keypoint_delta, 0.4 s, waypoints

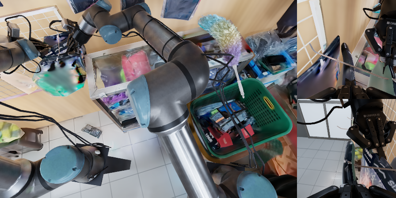R -421 595 494, -72 61 -32, -40 1 92, 3. L -503 589 534, 56 68 47, 65 -1 -76, 3. Camera 757, -4 92 39, 100 4 0

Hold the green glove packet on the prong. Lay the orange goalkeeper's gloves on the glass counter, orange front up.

R505493481498501506501500498 L504498483500500503506500496
